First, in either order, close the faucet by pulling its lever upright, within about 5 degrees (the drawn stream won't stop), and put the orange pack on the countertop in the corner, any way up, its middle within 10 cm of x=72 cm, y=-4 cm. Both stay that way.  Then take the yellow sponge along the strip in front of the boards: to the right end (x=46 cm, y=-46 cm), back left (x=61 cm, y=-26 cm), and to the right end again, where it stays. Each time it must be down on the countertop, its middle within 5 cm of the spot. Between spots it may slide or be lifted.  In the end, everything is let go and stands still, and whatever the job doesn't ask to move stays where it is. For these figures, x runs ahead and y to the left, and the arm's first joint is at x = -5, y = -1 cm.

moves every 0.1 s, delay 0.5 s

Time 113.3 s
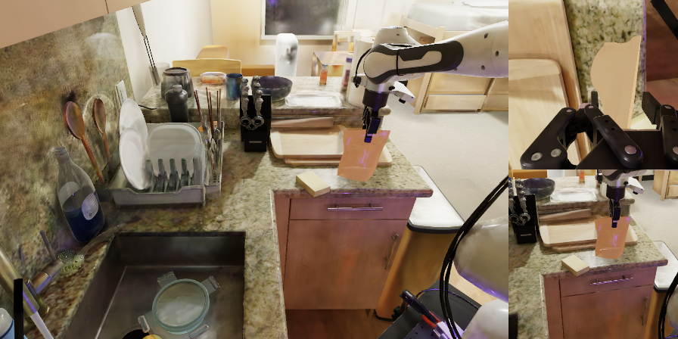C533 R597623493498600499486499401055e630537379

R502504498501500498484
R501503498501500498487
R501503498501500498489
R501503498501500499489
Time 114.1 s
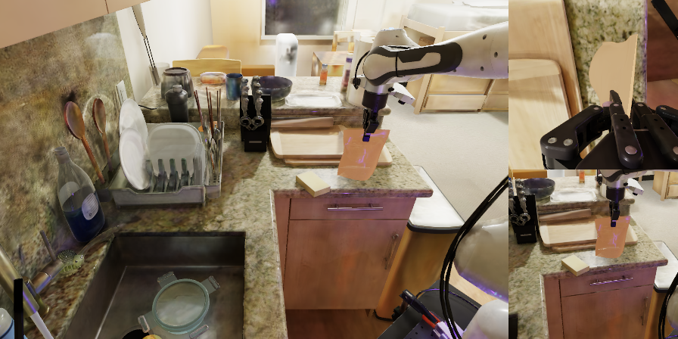C533 R597624493498600499486499401011e630538379

R501503498
R502503498
R502503498
R502503498
R502503498
R502502498
R502502498
R502502498
R502502498
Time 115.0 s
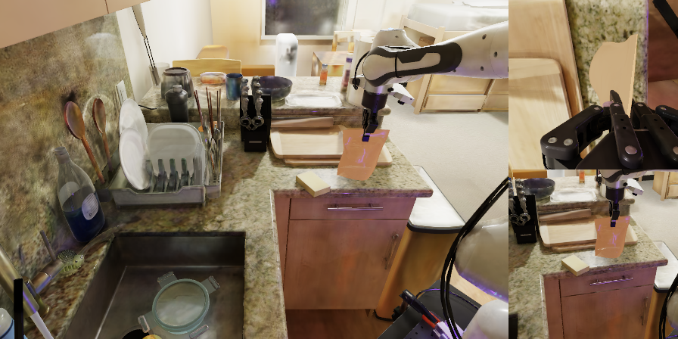C533 R597624493499600500486500401010e630537379

R502496498
R502489498
R501471498
R500453498
R488446495499502500490
R474445492498504500490
R450459488498507501490
R431473485497510501490
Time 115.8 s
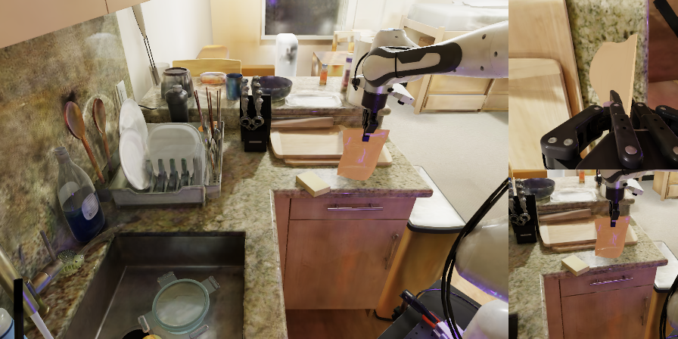C533 R597623493499600500486500401010e630537378

R419484483497512502490
R415490482496513502490
R416492482496514502490
R419492483497515501490
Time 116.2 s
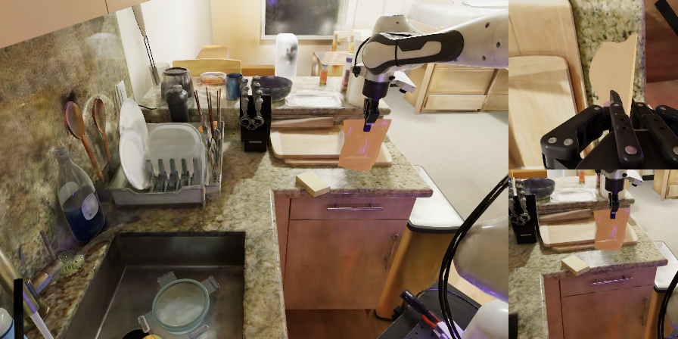C533 R595613493501600503485503401010e626534376

R419491485497515501490
R419490486497515502490
R418491486496515502490
R417493487496515502490
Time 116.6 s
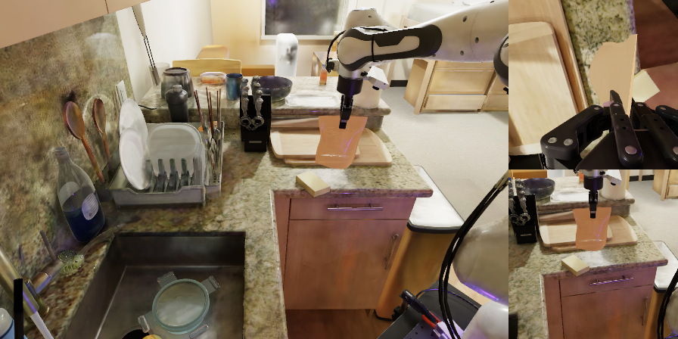C533 R574610490501600503477503403010e619532377

R416495488495515503490
R416497489495515503490
R420500491495514502490
R424504492495514502490
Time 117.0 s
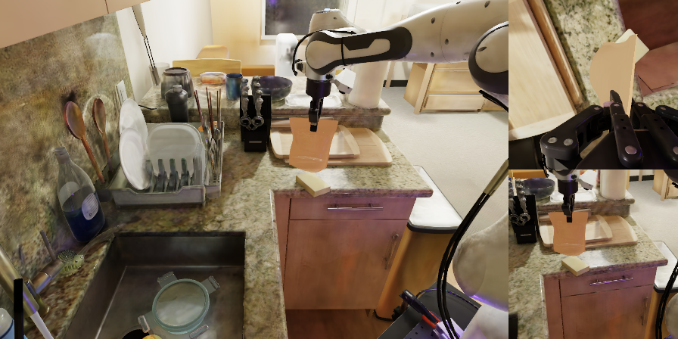C533 R547610485502600504464505407010e607533379

R443515496495511501490
R461526499496509500490
R482534503496507500490
R495537505496505500490
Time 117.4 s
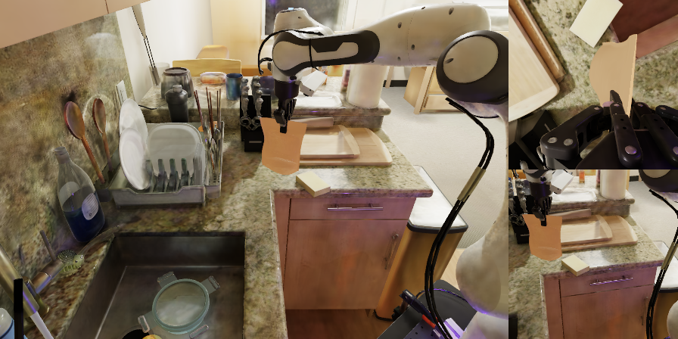C533 R525609481501600504454504411010e596537382

R499529506497504501490
R499521506498503501490
R498510503499503501490
R498502501
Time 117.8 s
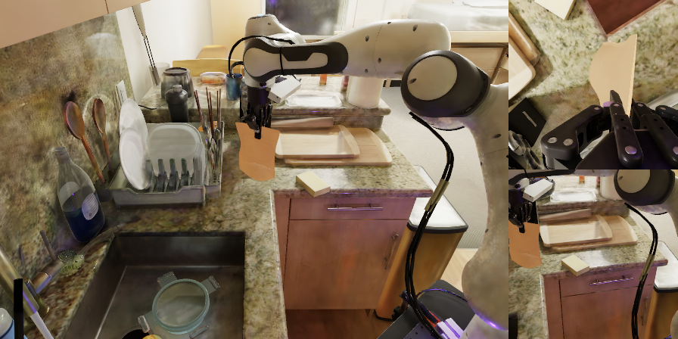C533 R504614477500600503446503416010e583545385

R498501501
hold
hold
hold
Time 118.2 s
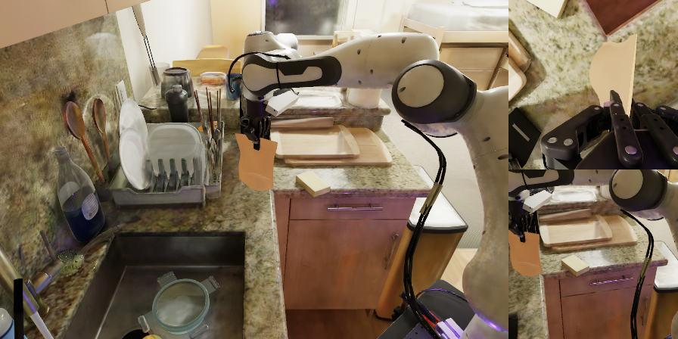C533 R503624478500600501444501417010e582549388

R500500500499502500540
R500500500499502500540
R500493500499501500540
R499487499499501500535
R499468499499500500527
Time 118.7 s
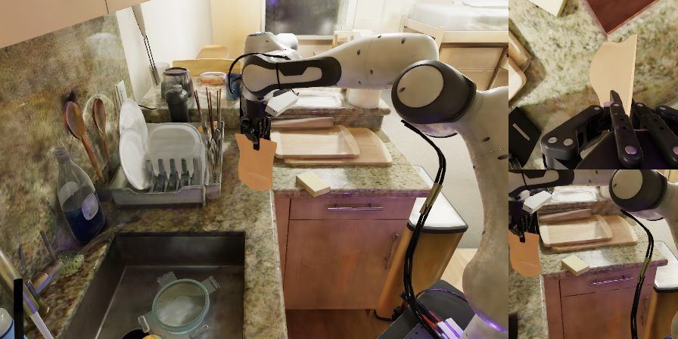C533 R503624479500600501444501417010e582549388

R500451498498500500518
R506442496498501499509
R511440494498502499500
R527456492497505500532
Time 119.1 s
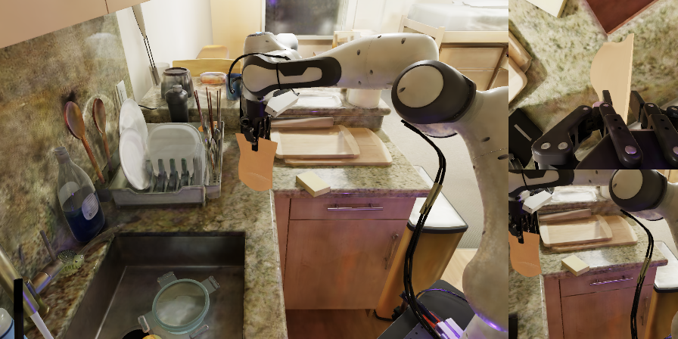C533 R503624479500600501443501418034e582549388

R542472491496509500532
R564488488495514501528
R582498485495518500520
R591508483496521501511
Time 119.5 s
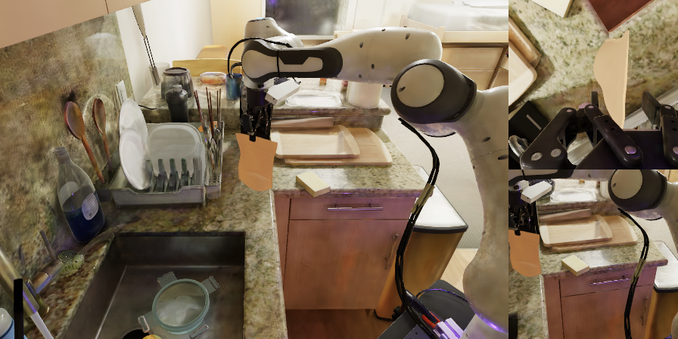C533 R504613480500600503441502419056e582548387

R593515479497522500500
R581533476497521500500
R568548475498519499500
R549566476498516499500
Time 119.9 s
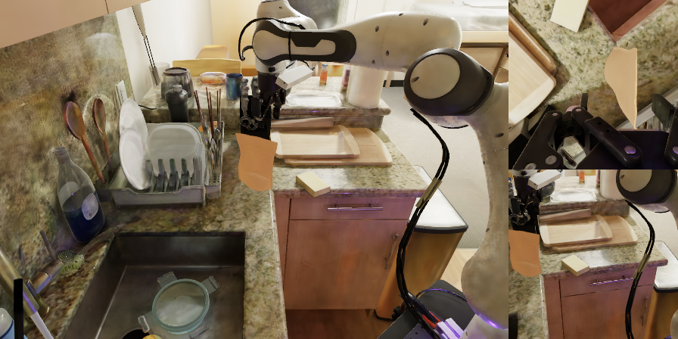C533 R515604482500600503434502425082e587542384

R535577478498513500500
R521575480498510501500
R513568483499507501500
R506549488499505501500
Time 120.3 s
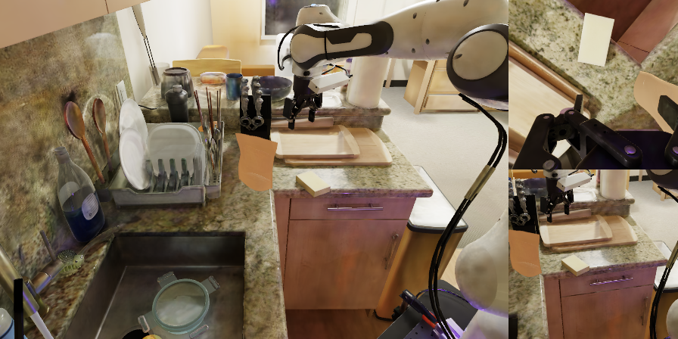C533 R538608483499600502421500438088e600532379

R501534493
R499517496
R498506498
R497500499
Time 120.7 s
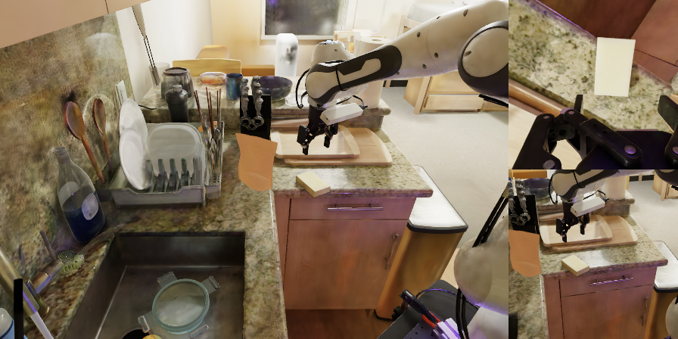C533 R553632479500600501413501451088e605530377

R497499499
R497499499
R498499499
R498499499
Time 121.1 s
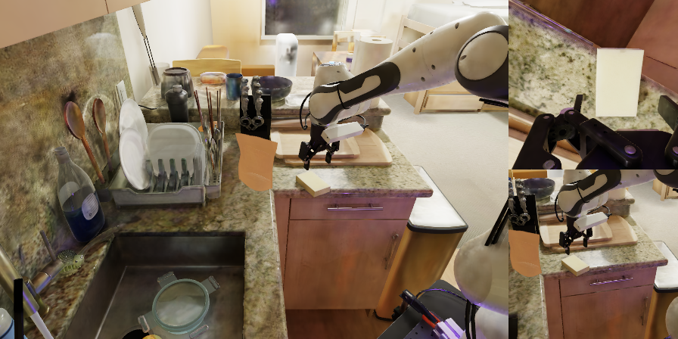C533 R554644477499600500411499454088e606532379

R498499499
R498499499
R498499499
R498499499
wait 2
R502498500
R502498500
R502498500
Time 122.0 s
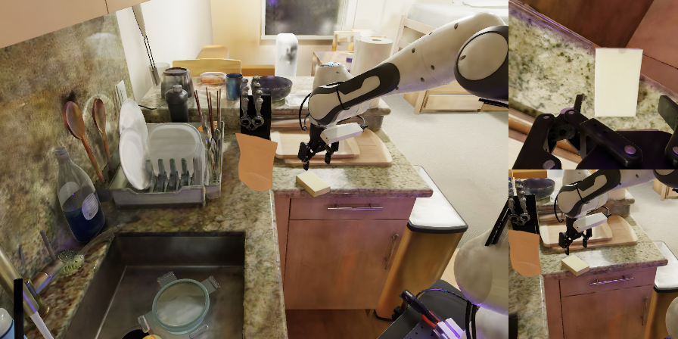C533 R554644477499600500411499454088e606532379

R501498500
R501498500
R501498500
R501498500
R501498500
R501498500
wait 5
R499505499
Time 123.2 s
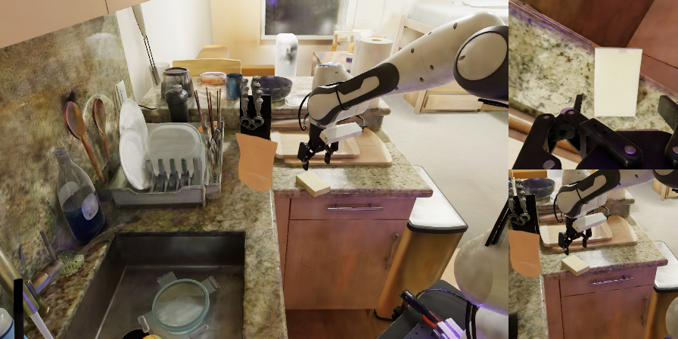C533 R554644477500600500411500454088e606532379

R498510500
R496522500
R495531501
R493534501
R493534503
R493530504
R494525504
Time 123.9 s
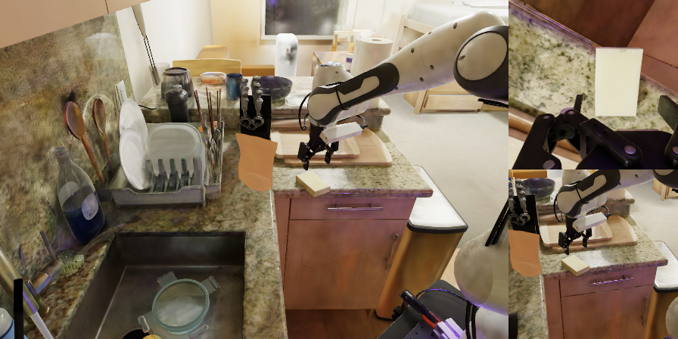C533 R554643477500600500411500454088e606532379

R494521504
R494518504
R494516504
R494516504
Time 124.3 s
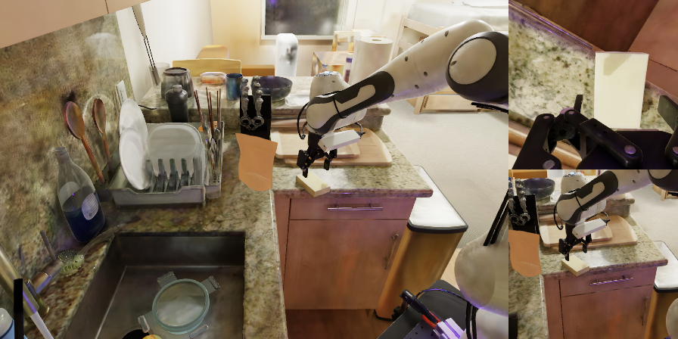C533 R554651476501600499412501453088e605535381

R494516504
R494515504
R494513504
R495510504
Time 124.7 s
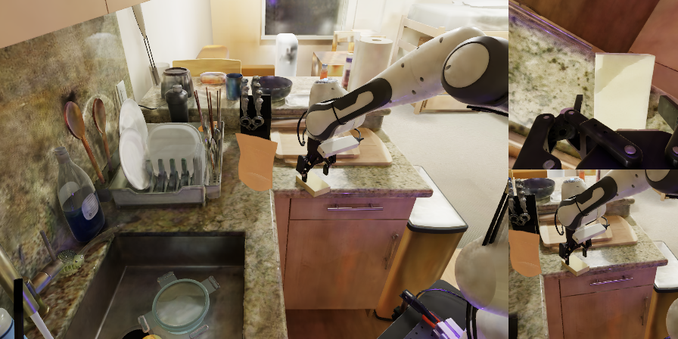C533 R554655476501600499412501453088e605537383

R495508504501501502460
R495507504501501502460
R494507504501501502460
R494507504501501502460
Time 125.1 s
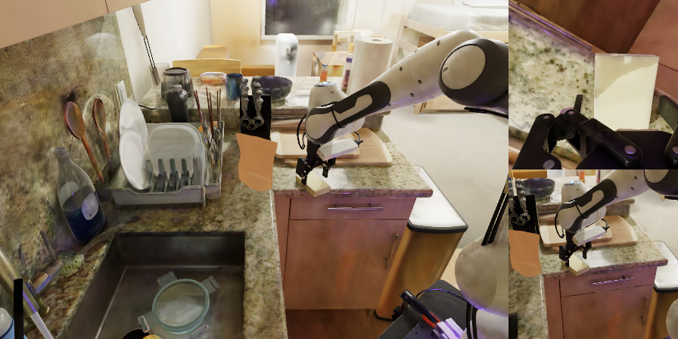C533 R554658477501600499412501453088e605538384

R494507504501501502460
R494507504501500502460
R494507504501500502460
R495507503501500501460
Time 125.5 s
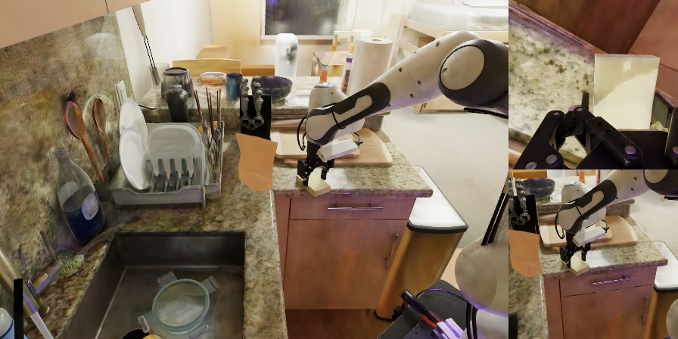C533 R554659477501600499412501453071e605538384

R495506503
R495505503
R495505503
R496505503
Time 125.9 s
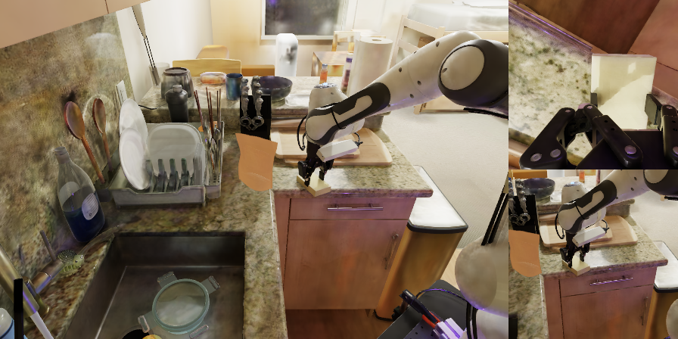C533 R554659477501600499411501454058e605538384

R496505503
R496505503
R496505503
R496505503
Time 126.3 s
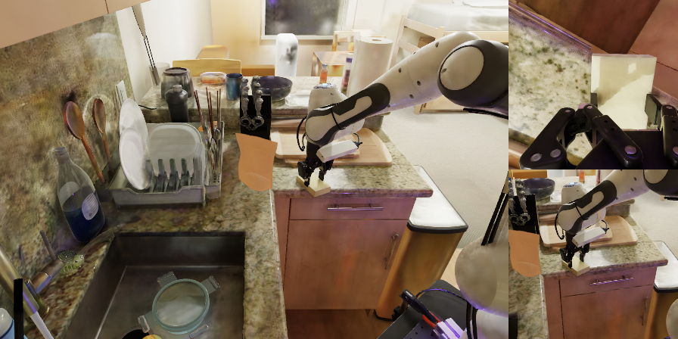C533 R553659477501600499412501453058e605539384

R496505503
R496505503
R497505502
R497505502
R503505504500503501490
R509505507500506501490
R528504513500514501490
R545504518500520501490
R564504519499524501490
R575504517498524502490
R582504510498521503490
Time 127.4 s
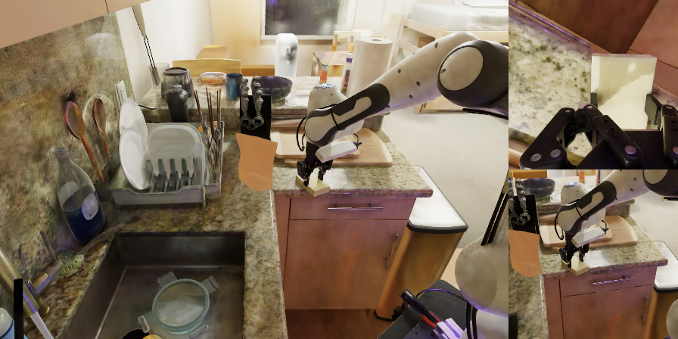C533 R553659477501600500411501455058e605539385

R585504504498517503490
R585504497498513502490
R585504491497509502490
R584505487497507502490
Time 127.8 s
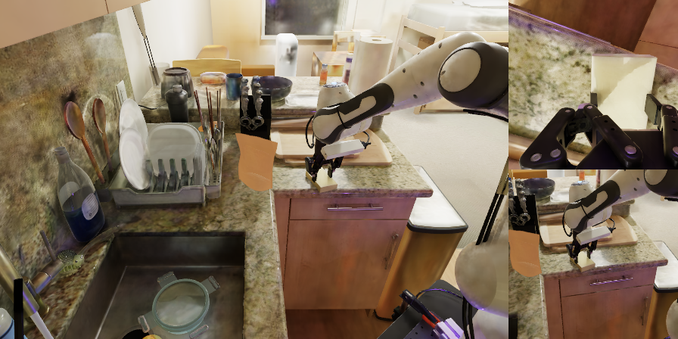C533 R564659483502600502404503471058e607539385

R583505485497505503490
R579505483497505503490
R576505482497504503490
R559505482497503503490
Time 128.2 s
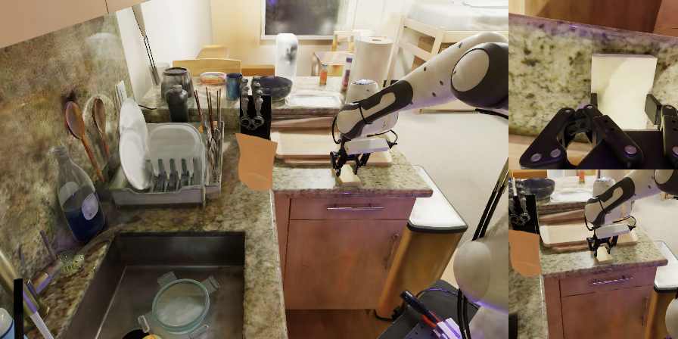C533 R588659489502600503401502489058e614539384

R543505483498502503490
R518505485498500503490
R500505485498499502490
R477505485497499502490
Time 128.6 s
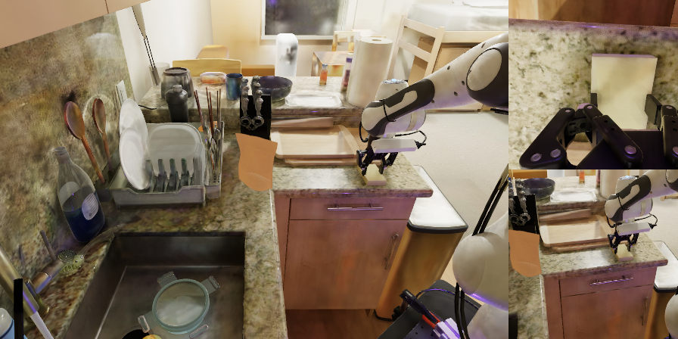C533 R612659490502600502400502497058e621539383

R460505485497499502490
R439505485497499502490
R425506484497499502490
R419506482497500502490
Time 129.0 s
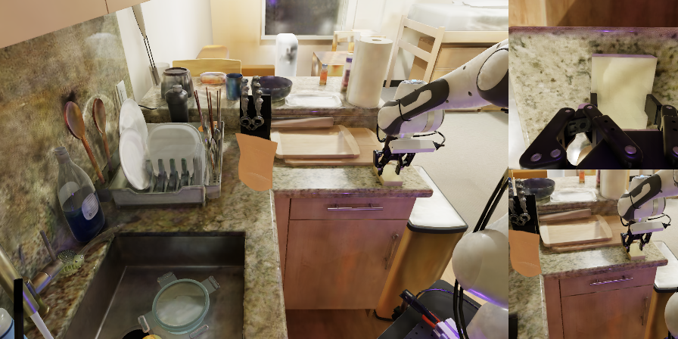C533 R624659489502600502400502500058e625539382

R420506481497500502490
R423506481497501502490
R425507481497501502490
R426507482497501502490
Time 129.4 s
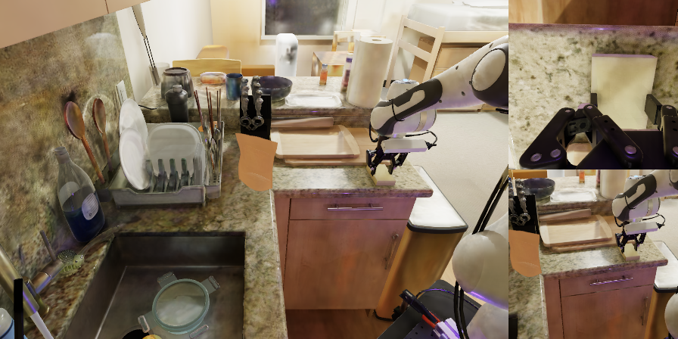C533 R615659490502600502400502499058e622539382

R426507484497501502490
R430507486497501502490
R434507489497501502490
R451507492497501502490
